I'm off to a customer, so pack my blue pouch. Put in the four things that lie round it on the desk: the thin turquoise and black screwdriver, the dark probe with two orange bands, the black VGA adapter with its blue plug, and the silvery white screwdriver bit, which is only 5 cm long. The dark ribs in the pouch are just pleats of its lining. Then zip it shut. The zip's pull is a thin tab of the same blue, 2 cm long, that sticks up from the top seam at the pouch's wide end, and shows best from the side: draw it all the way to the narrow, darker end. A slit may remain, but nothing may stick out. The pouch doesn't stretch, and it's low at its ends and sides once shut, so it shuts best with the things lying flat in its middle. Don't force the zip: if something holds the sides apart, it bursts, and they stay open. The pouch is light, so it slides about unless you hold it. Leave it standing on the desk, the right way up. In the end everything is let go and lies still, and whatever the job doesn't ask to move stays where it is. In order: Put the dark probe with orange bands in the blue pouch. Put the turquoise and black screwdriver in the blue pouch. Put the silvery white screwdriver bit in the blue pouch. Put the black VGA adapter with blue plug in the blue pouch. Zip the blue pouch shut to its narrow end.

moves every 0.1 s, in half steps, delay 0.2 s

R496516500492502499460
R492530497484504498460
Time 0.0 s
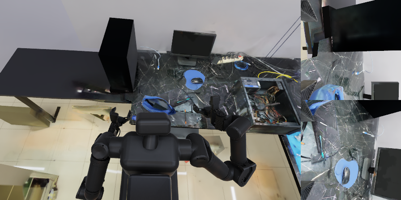C561 R588740381484559579598500520108e616736270 L450775389520528594598501479109e424748245

R485554494474506499460e547418493
R481568492468508498460e551406508
R479580488462508496460
R481578490462508498469
R481576490464508498482
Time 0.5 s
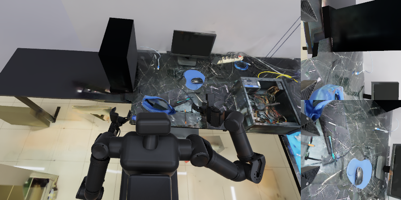C561 R585749381489572569599502514055e624722272 L450775389520528594598501479109e424748245

R481574490464508496493
R481574488464508496500
R483572490464508496500
R485570490466508496500
R487562491470508495500
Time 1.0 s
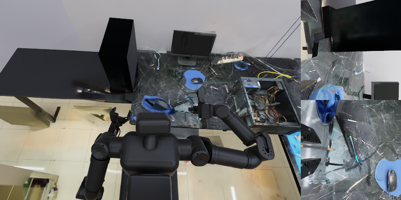C561 R580767380495589544600504504031e631701288 L450775389520528594598501479109e424748245

R493544491480506496500
R495536491482504496500
R493534493482504498500
R496528496486502498500
R496524496488502499500
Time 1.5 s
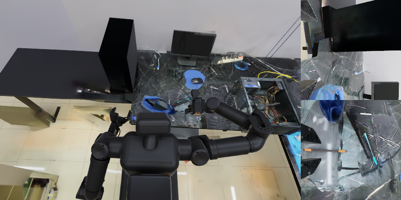C561 R576779378499597525600502498031e629685306 L450775389520528594598501479109e424748245

R496522498490504499500
R498518498492502499500
R498514498494502499500
R498506500
R498506500496502500500
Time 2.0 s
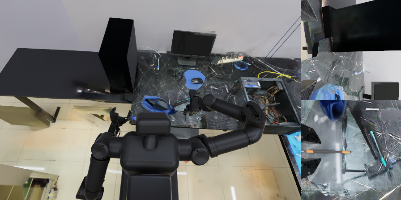C561 R575784377500599517600501495031e625680315 L450775389520528594598501479109e424748245

R498508500
R498510502496502500500
R498510500494502499500
R498506502
hold
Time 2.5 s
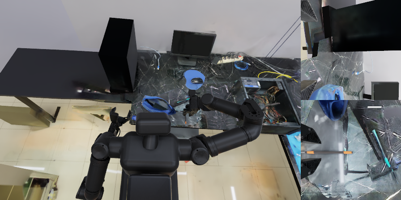C561 R575786377500599513600501494031e624679318 L450775389520528594598501479109e424748245

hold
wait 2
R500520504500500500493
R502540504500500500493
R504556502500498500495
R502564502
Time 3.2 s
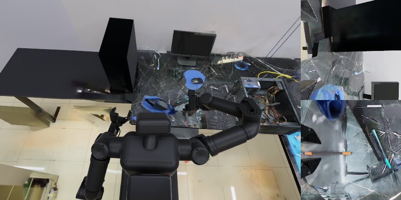C561 R574789378500599513600501493028e622680321 L450775389520528594598501479109e424748245

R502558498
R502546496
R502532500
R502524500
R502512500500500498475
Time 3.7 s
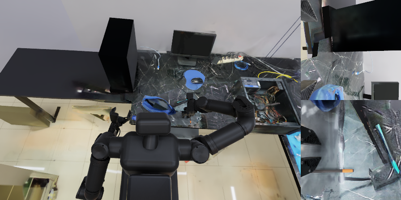C561 R574801379500599513600501494025e620683327 L450775389520528594598501479109e424748245

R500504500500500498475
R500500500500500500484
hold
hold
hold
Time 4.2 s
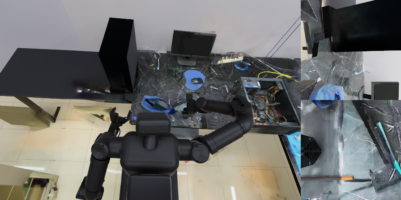C561 R574804379500599513600500494000e619684328 L450775389520528594598501479109e424748245

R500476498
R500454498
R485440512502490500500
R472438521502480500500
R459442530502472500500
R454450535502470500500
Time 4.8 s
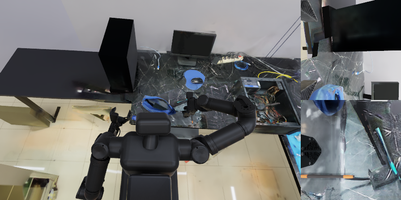C561 R573796379500599511600500499000e620681327 L450775389520528594598501479109e424748245

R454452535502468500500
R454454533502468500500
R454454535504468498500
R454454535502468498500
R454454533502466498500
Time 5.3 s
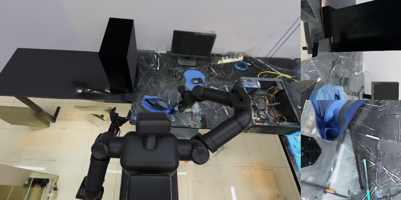C561 R561784385496599511596501526000e612673334 L450775389520528594598501479109e424748245

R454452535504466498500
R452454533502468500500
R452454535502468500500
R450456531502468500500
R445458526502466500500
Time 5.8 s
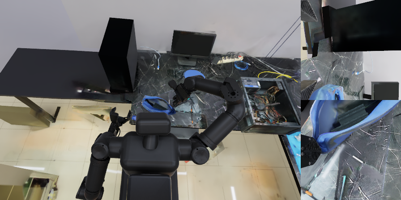C561 R549773392493599509584501554000e601666342 L450775389520528594598501479109e424748245

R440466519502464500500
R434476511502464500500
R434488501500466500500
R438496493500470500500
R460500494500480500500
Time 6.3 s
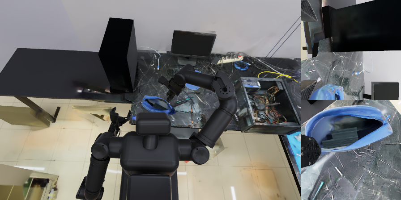C561 R535765397490599508563500578000e591663347 L450775389520528594598501479109e424748245

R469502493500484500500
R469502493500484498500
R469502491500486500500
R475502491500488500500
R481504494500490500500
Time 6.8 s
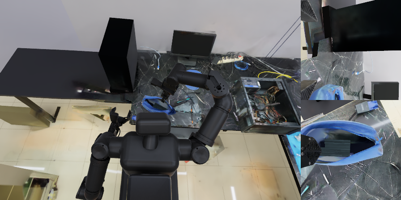C561 R525765396489599506549500587000e585663351 L450775389520528594598501479109e424748245

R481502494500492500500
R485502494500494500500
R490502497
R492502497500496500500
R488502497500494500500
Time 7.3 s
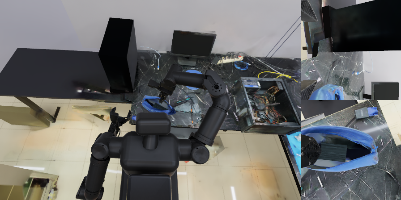C561 R521765395489599506543500590000e582663352 L450775389520528594598501479109e424748245

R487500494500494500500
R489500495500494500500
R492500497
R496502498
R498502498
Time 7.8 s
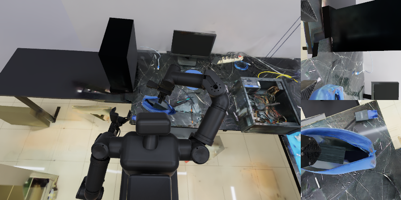C561 R519765394489599505540500592000e581663352 L450775389520528594598501479109e424748245

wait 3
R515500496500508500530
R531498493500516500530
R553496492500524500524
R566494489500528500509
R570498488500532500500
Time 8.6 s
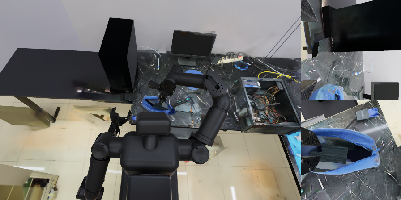C561 R523765393489599506546500589024e585663351 L450775389520528594598501479109e424748245

R570500488500532500500
R570506488500530500500
R568508487500532500500
R566516485498532500500
R566520487500530500500
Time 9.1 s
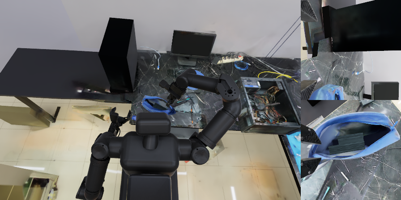C561 R539766389491599508569500573029e597663343 L450775389520528594598501479109e424748245

R564524487500530500500
R562526485498532500500
R560528484498532500500
R562528485500530500500
R562528483500530500500
